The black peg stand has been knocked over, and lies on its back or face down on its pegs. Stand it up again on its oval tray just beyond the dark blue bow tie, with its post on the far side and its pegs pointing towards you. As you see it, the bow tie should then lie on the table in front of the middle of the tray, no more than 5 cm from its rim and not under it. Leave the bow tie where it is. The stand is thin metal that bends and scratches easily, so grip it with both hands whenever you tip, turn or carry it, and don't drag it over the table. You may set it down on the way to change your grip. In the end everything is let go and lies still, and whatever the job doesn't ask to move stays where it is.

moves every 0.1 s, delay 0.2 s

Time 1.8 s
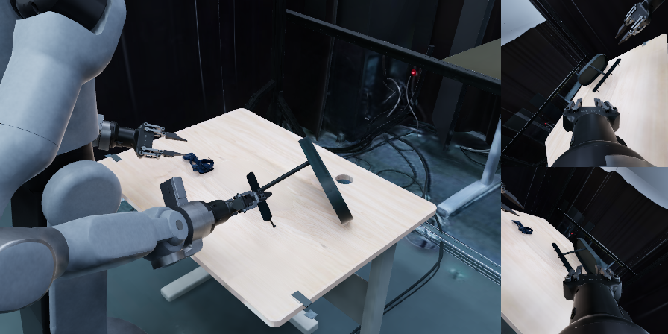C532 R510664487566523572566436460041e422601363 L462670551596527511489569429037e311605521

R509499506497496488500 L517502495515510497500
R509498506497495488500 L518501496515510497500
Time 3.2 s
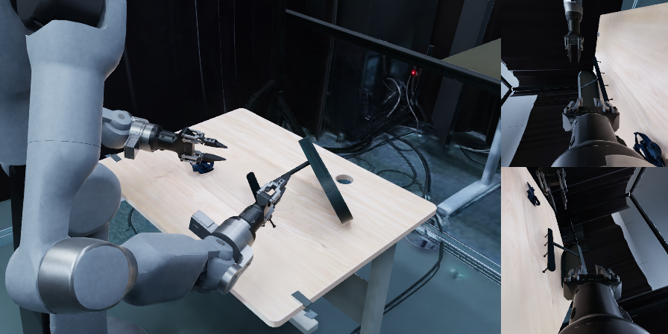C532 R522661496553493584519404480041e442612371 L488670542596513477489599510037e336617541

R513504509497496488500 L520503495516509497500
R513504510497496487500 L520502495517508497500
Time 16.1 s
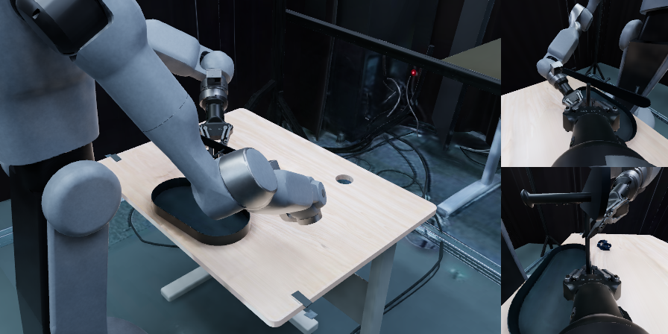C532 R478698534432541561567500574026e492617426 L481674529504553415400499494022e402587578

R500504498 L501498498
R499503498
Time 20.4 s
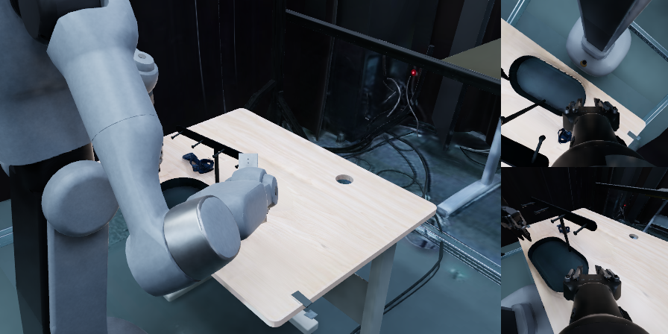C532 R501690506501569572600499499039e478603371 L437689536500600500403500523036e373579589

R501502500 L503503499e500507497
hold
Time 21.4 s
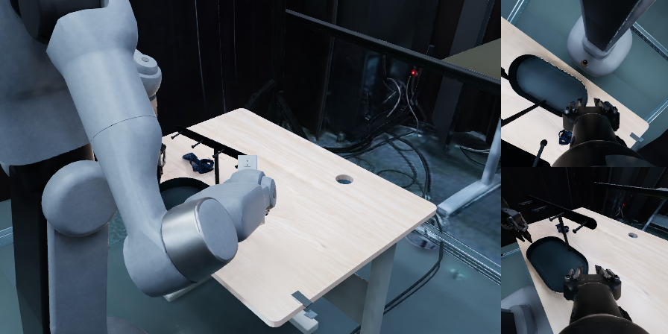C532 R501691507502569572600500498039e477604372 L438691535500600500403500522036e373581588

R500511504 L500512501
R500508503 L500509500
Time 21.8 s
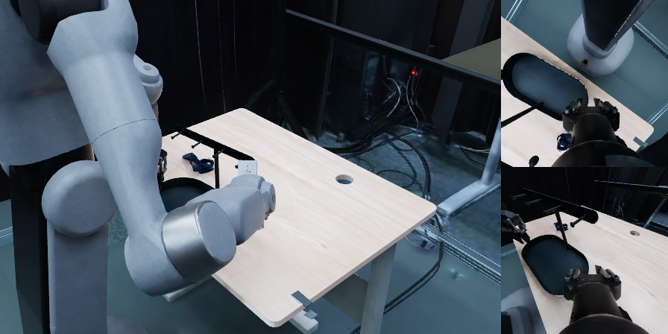C532 R501695508502569572600500497039e477606374 L438696535500600500403500522036e374583587

R499507503 L499508500
R500507503 L500508500e497509495
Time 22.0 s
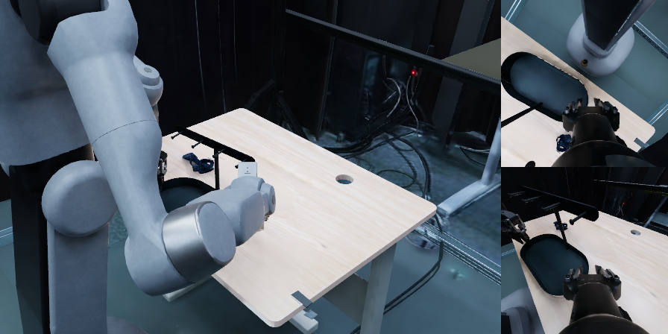C532 R501697509502569572600500497039e477607375 L438697535500600500403500522036e374584587

R499506502 L500507501e496509495
R500503501 L499504500
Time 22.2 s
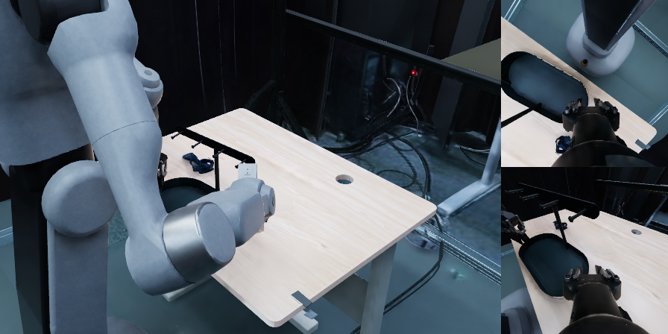C532 R501698510502569572600500497039e477608376 L438699535500600500403500523036e374585586

hold
hold
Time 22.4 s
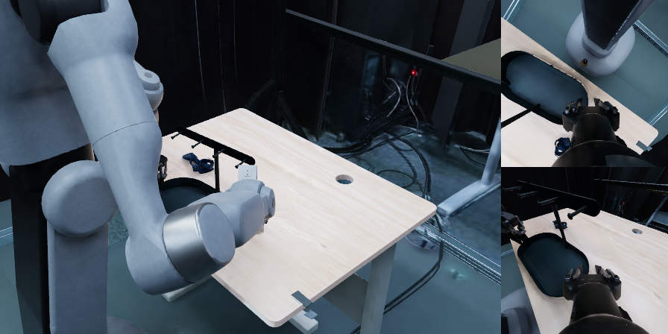C532 R501699510502569572600500497039e476608377 L438700535500600500403500522036e373586585

hold
hold
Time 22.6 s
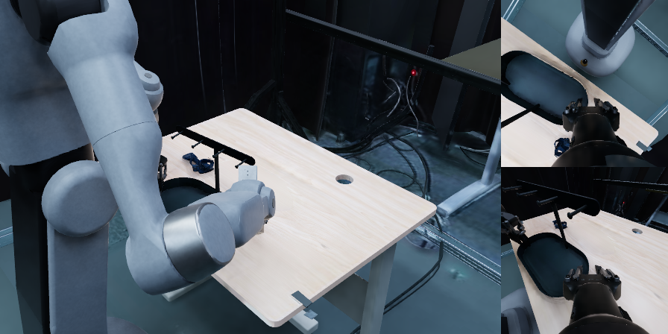C532 R501699510502569572600500497039e476608377 L438700535500600500403500522036e373586585

R499500500500500500460 L501500500500500500464
R499500500500500500460 L501500500500500500464
R500500500500500500472 L500500500500500500475
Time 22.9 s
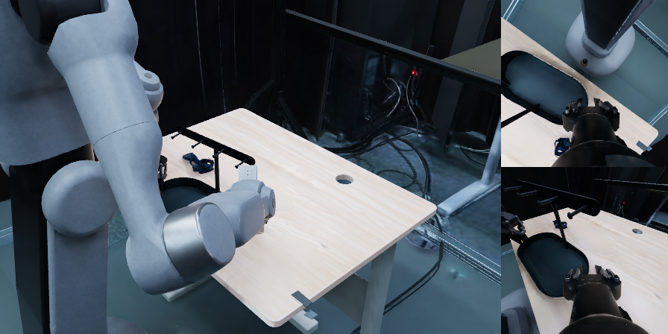C532 R501699510502569572600500497034e476608377 L438700535500600500403500522031e373587585

R500500500500500500492 L499500500500500500494
L498500502
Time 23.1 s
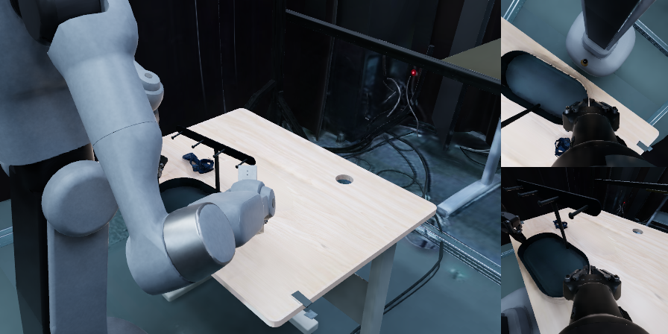C532 R501699510502569572600500497007e476608377 L439700535500600500403500523004e373587585

L498500502
L499500502
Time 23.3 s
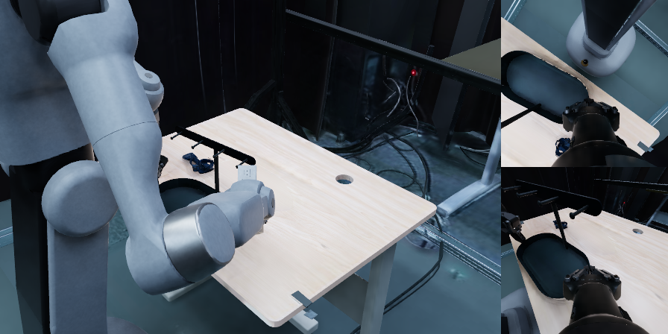C532 R501699510502569572600500497005e476609377 L439700535500600499403500523002e373587585

L499500502
L499500502
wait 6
R501495500 L499495501
R500489500 L499489501
R502479501 L501479501
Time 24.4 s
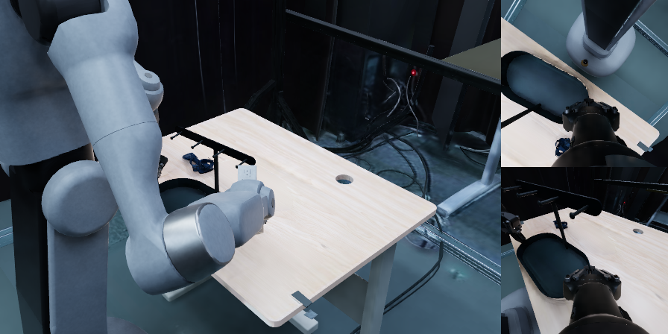C532 R500699510502569572600500498005e476608377 L438700535500600499403500523002e373586585

R503472501 L502473502
R505460511 L505462513
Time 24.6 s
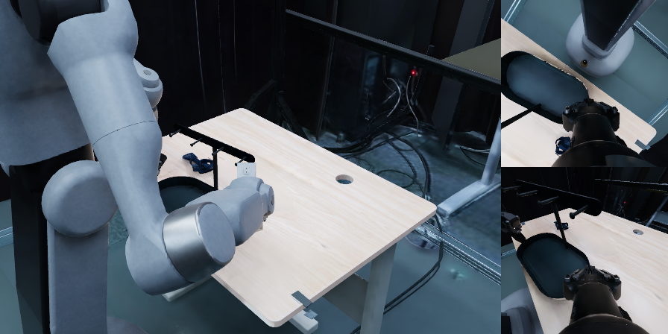C532 R500697510501570572600501498005e477608376 L438697535500600499403500523002e373585586

R507453521501501499496 L507454524500501499499
R511453535501502498495 L512456539
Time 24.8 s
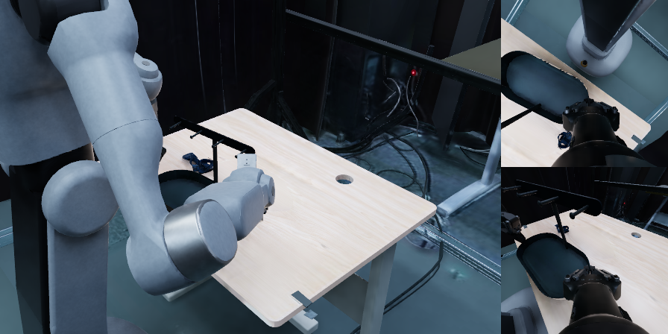C532 R500691511501570572600501498005e478606375 L438691535499600499403499523002e372582587

R512460541501502498495 L513463545501502499499
R511472540501502499495 L512475544
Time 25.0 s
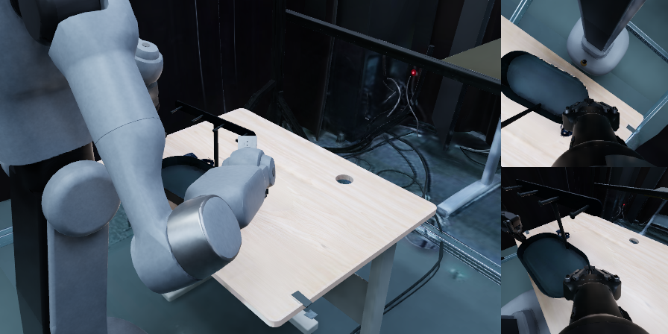C532 R501682515502570571600501497006e479607377 L439682541500600499403500524002e369577590

R511480535501502499495 L511483539501501500499
R508486533e515506527 L509488536
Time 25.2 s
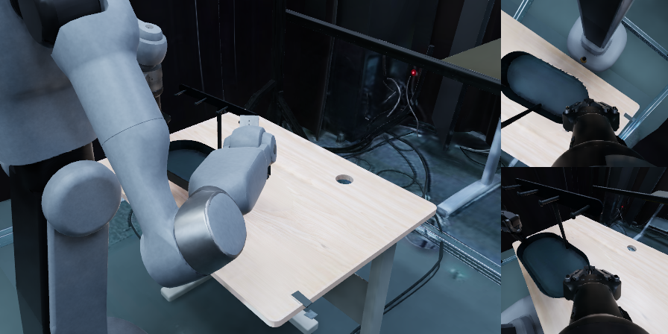C532 R503675523503570572600500496005e481609382 L441675550500600499403500526002e366572591

R507490522501502499495e516499517 L507492525
R507492523 L507494525500500499499e500486504
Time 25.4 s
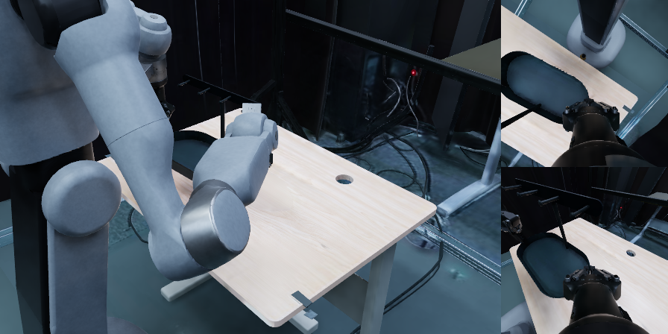C532 R504672530504570571600500494005e483612387 L443673557499600499404500527002e365570592

R506494528500501500495 L507495531500502500499e500484504
R509491535501502500496 L510493540
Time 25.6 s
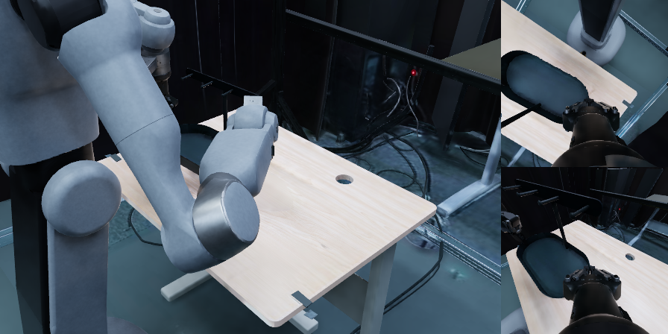C532 R505671534505570572600500493005e486612391 L444671561500600499404500527002e365567593

R506494522 L507496526
R506496523 L506498526
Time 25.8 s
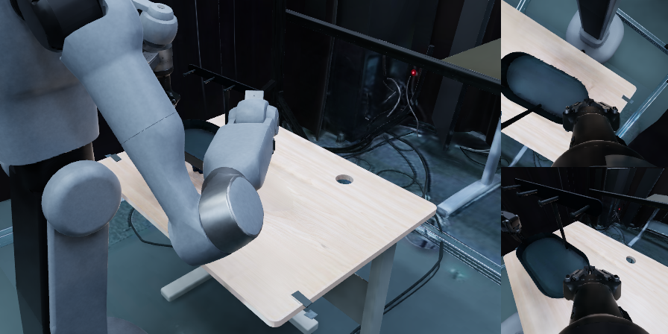C532 R506670540505570572600500492005e488613396 L446670568500600499404500529002e365565594

R506499529500501499496e516497526 L508500533500501500499
R509497535501502499496 L511499541
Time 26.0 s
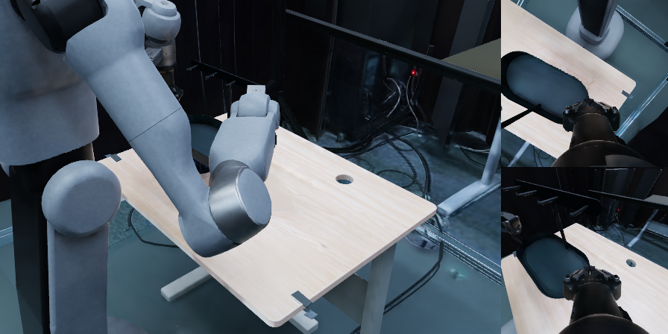C532 R507669544506570572600500492005e491613401 L447670572500600499404500529002e365564594

R509499534 L510502540501501499499
R508502534501502500496e511498532 L510504539
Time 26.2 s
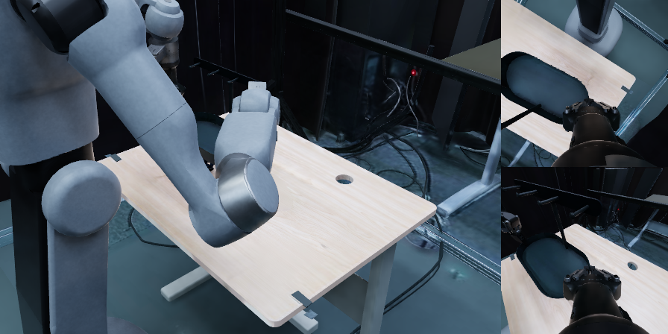C532 R508669550507570572600500491005e493613406 L448670579499600499405500530002e365563594

R507503528e513494527 L508504533e509495502
R508504528 L509506532501500500499e511496502
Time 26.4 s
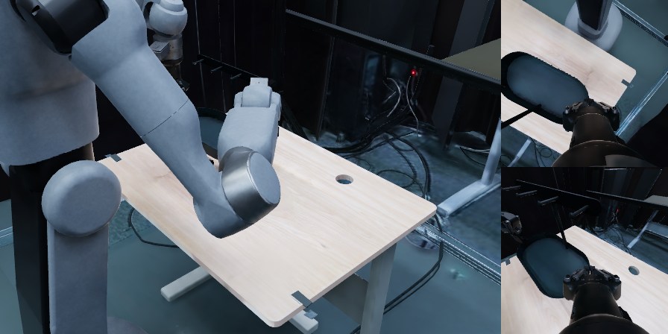C532 R510670557507569572599500489005e495613412 L450670586500600499405500531002e366563594

R508508530500502499496 L509509535501501500499
R505506523 L506507528
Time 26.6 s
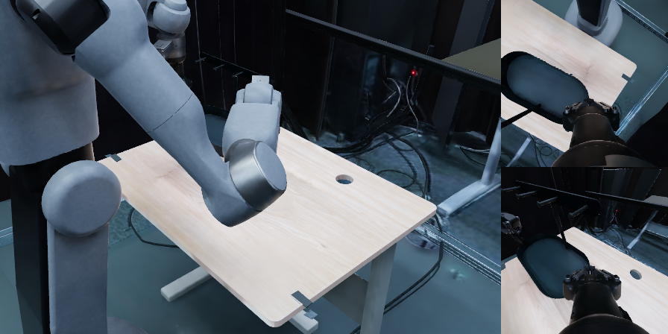C532 R511671562508569572599500489005e497612418 L452671592500600499405500532002e367562594

R505507523e509493524 L506509527501500500499
R507511527e511490529 L509513531500501500499
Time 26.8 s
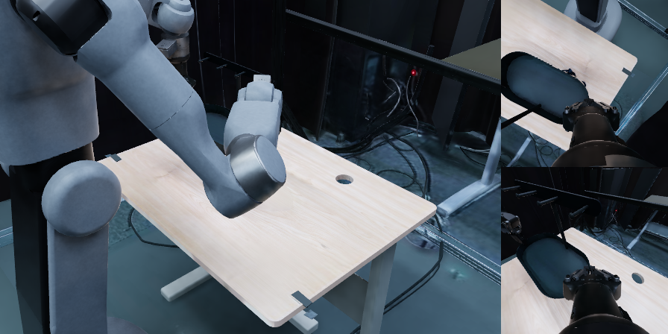C532 R512673567509569572599500487005e497612423 L453673598500600499405500533002e369562594

R506507519 L506509523
R504510518500501500496 L504511522
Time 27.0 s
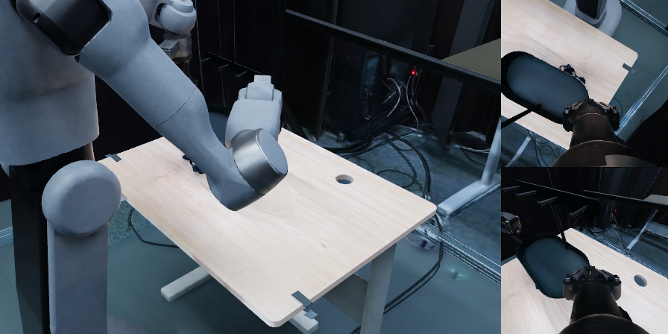C532 R514675572510569572599500487005e498612427 L455675603500600499406500533002e371563594

R504516522 L506517526501501500499
R505521524e501494530 L506522529
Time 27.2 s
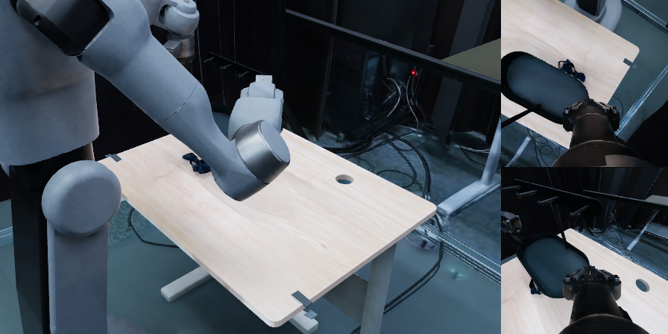C532 R515677575510569572599500487005e499611432 L456677607500600499406500534002e374564594

R505521522500501500496e502492528 L505523525
R503513513 L503514516
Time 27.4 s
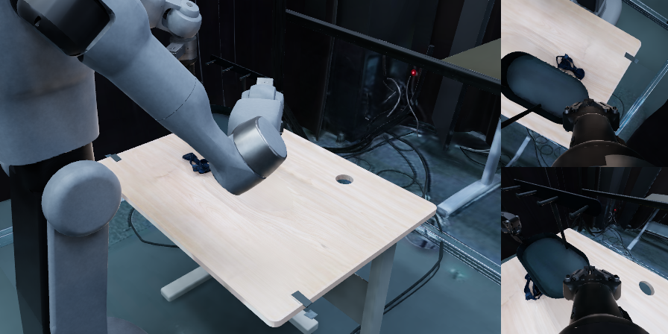C532 R516681580510569572599500486005e499611437 L457681612500600499406500535002e377566593

R501512509 L501514512
R503514508 L503516510
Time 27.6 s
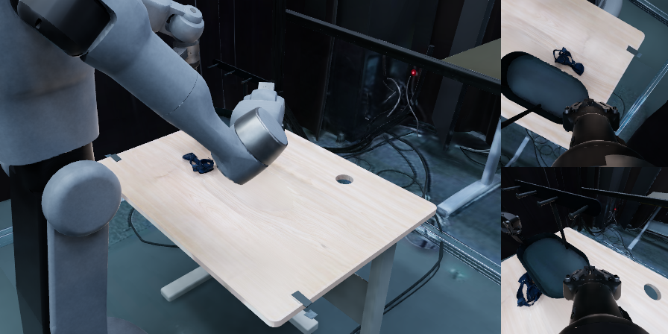C532 R516685583511569571599500485005e499609442 L458685615500600499406500535002e380567593

R501516507 L501517509
R501510506 L501512508501501500499
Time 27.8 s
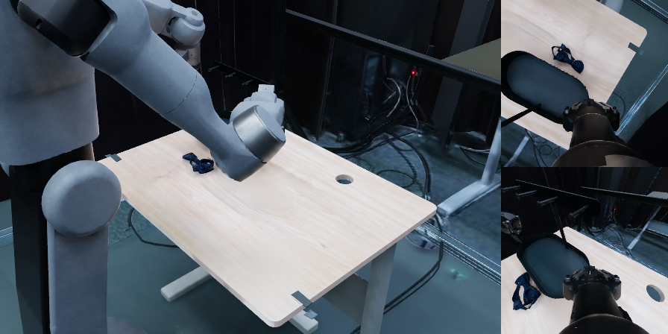C532 R517688585511569571599500485005e498609444 L459688617500600499406501535002e382569592

R501508504e503495508 L500509506
R501507503e504494507 L500509503
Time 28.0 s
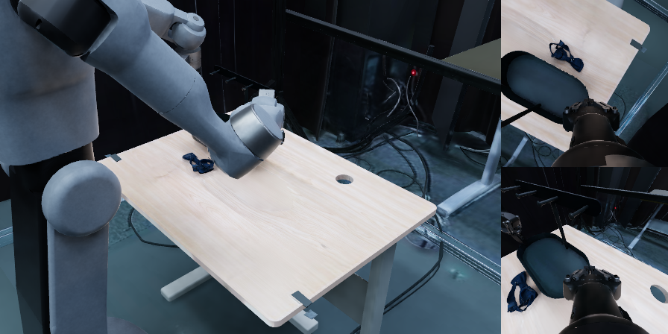C532 R517691586511569571599500485005e497609446 L459691618500600499406500535002e384570591

R501507502 L500508502
R501506502 L500507502
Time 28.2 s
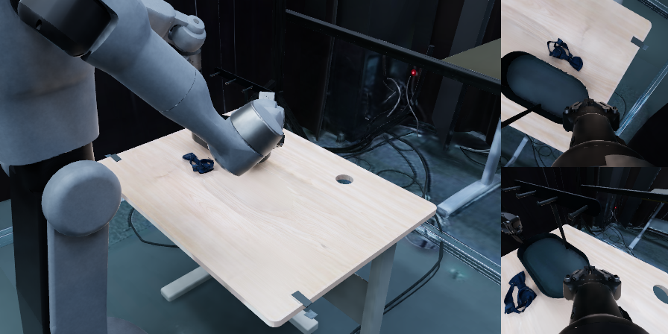C532 R517693586511569571599500485005e497609448 L459693619500600500407501536002e385571591

R501505502 L500507502e508498499
R501506501 L501508502e509498499
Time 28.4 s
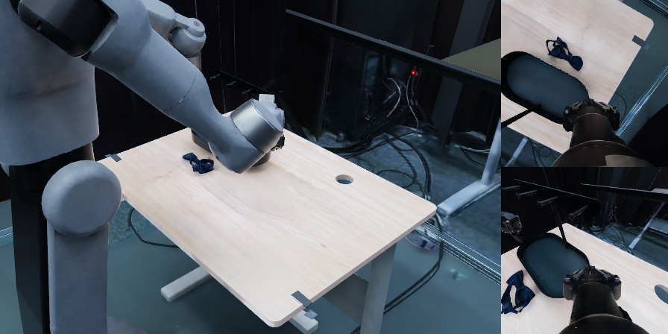C532 R517694586511569571599500485005e497608449 L459695619500600500407500536002e385572591

R501504502 L501506503
R500501502 L500503503
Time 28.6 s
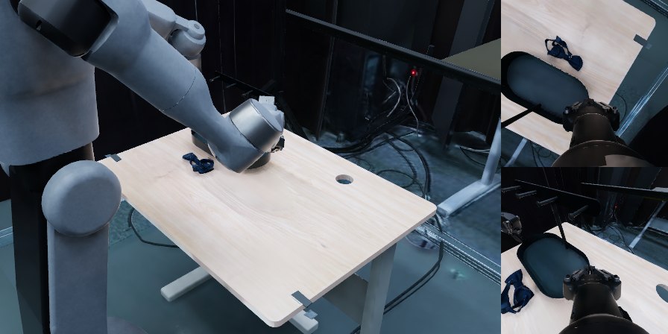C532 R517696586511569571599500485005e497609449 L459696619501600500407501536002e386572590

L499501502
R500498502 L500500502
